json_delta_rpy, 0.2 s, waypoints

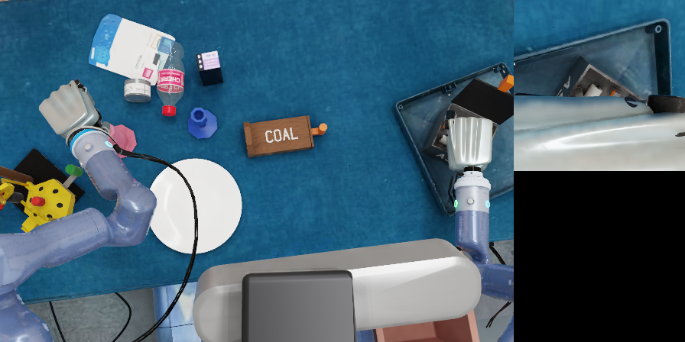R 455 -422 84, 26 2 -97, 96 9 26, 35, tips -34 82 131, -32 138 132, -28 83 92, -42 84 79, -72 97 92. L 522 291 187, 19 -29 -94, 84 55 0, 38, tips 18 75 126, 15 137 127, 15 85 84, 29 85 71, 58 99 87. Camera 239 3 1121, 16 -1 -99, -6 -100 0

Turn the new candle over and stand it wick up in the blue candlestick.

{"right": {"position": {"x": 0.0, "y": -0.1, "z": 0.7}, "rotation": {"roll": -0.1, "pitch": 0.0, "yaw": 0.0}, "grip": 0.46, "thumb": {"thumb_x": 0.2, "thumb_y": 0.7, "thumb_z": -0.4}, "index": {"index_x": 0.0, "index_y": -0.3, "index_z": 0.0}, "little": {"little_x": -0.1, "little_y": 0.1, "little_z": 0.1}}, "left": {"position": {"x": -12.8, "y": 13.1, "z": -23.0}, "rotation": {"roll": 0.4, "pitch": 0.4, "yaw": 0.3}, "grip": 0.37, "index": {"index_x": 0.1, "index_y": 0.9, "index_z": 0.2}, "little": {"little_x": -0.1, "little_y": -0.1, "little_z": -0.1}}}
